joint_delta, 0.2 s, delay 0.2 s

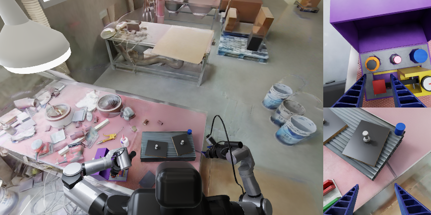R joints -13 -56 -19 -122 -76 87 -101, 398 -294 250, 52 39 -76, 60 -80 0, 61. L joints -60 77 -69 -122 60 93 -54, 310 360 122, 8 46 -89, 98 -20 -1, 43. Camera -73 43 1234, 66 -3 -75, -2 -100 2

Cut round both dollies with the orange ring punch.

R500500500500500500500501 L474488452484494514426499
